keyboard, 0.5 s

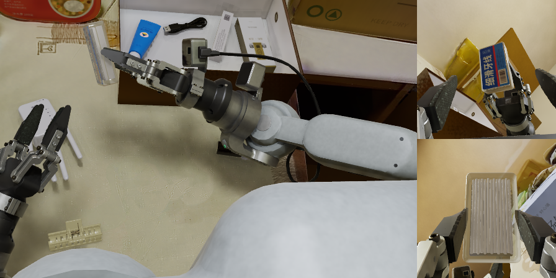R -28 571 475, -95 -31 7, -21 77 60, 51. L -87 593 389, 32 -33 89, 51 -73 -46, 78. Camera 829, 17 84 52, 98 -20 0

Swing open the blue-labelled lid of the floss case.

R> a13 r17 w9 k3 q3 j7 x11 L> d7 r9 w21 i1 e3 l4
